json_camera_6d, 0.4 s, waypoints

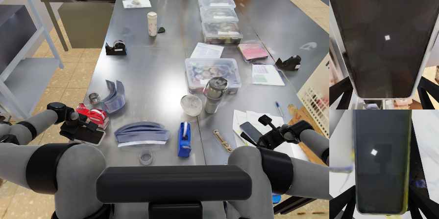R 477 155 931, -20 38 90, 85 -39 36, 64. L -425 109 932, -18 62 77, -23 73 -64, 80. Camera 851, 2 -65 -76
{"right": {"position": [0.477, 0.155, 0.931], "rotation": [-0.490, -0.837, 0.244, 0.848, -0.392, 0.356], "gripper": 0.064}, "left": {"position": [-0.425, 0.109, 0.932], "rotation": [0.955, 0.298, -0.010, -0.234, 0.729, -0.643], "gripper": 0.080}}

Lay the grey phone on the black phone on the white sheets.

{"right": {"position": [0.503, 0.168, 0.936], "rotation": [-0.479, -0.840, 0.254, 0.854, -0.379, 0.358], "gripper": 0.023}, "left": {"position": [-0.425, 0.109, 0.932], "rotation": [0.955, 0.298, -0.010, -0.234, 0.729, -0.644], "gripper": 0.039}}
